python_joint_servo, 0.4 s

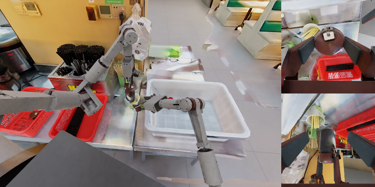R joints 133 -111 -118 -71 30 73 151, 534 238 231, 29 71 -64, -93 37 0, 77. L joints -132 -82 121 -106 -37 135 28, 567 314 281, -1 1 -100, -97 -25 1, 58. Torso joints 632. Base. Head 26 47. Camera 107 27 804, 62 30 -73, 44 -90 1
right.servo_j([2.314, -1.937, -2.057, -1.239, 0.527, 1.279, 2.635])
right.gripper.move(0.077)
left.servo_j([-2.301, -1.430, 2.113, -1.842, -0.649, 2.354, 0.487])
left.gripper.move(0.058)
torso.move(0.632)
base.move(0.000, 0.000, 0.000)
head.move(0.449, 0.820)

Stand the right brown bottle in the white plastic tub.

right.servo_j([2.375, -1.988, -2.058, -1.101, 0.514, 1.208, 2.635])
right.gripper.move(0.078)
left.servo_j([-2.303, -1.427, 2.111, -1.842, -0.647, 2.350, 0.488])
left.gripper.move(0.017)
base.move(0.000, 0.000, -0.001)
